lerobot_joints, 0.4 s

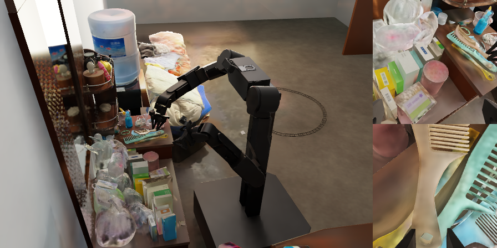R joints -26 50 45 -99 -50 8 53, 540 -237 53, 42 33 -85, 68 -73 5, 25. L joints 9 -16 -8 131 43 0 -75, 484 109 233, 64 -61 -46, -58 -78 22, 87. Torso joints 80. Base. Camera 796 1464 1254, -21 -80 -56, -97 25 0
{"right_j1.pos": -26.5, "right_j2.pos": 50.5, "right_j3.pos": 45.2, "right_j4.pos": -99.4, "right_j5.pos": -49.9, "right_j6.pos": 7.7, "right_j7.pos": 53.1, "right_grip.pos": 25, "left_j1.pos": 9.5, "left_j2.pos": -16.3, "left_j3.pos": -7.5, "left_j4.pos": 130.6, "left_j5.pos": 43.4, "left_j6.pos": 0.0, "left_j7.pos": -75.3, "left_grip.pos": 87, "t1.pos": 80.0, "forward.pos": 0.0, "left.pos": 0.0, "turn_left.pos": 0.0}

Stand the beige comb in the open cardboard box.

{"right_j1.pos": -17.1, "right_j2.pos": 50.8, "right_j3.pos": 40.3, "right_j4.pos": -100.9, "right_j5.pos": -46.7, "right_j6.pos": 7.0, "right_j7.pos": 29.2, "right_grip.pos": 20, "left_j1.pos": 21.3, "left_j2.pos": -7.6, "left_j3.pos": -18.5, "left_j4.pos": 114.2, "left_j5.pos": 49.0, "left_j6.pos": 5.1, "left_j7.pos": -73.6, "left_grip.pos": 73, "t1.pos": 80.0, "forward.pos": 0.0, "left.pos": 0.0, "turn_left.pos": 0.0}
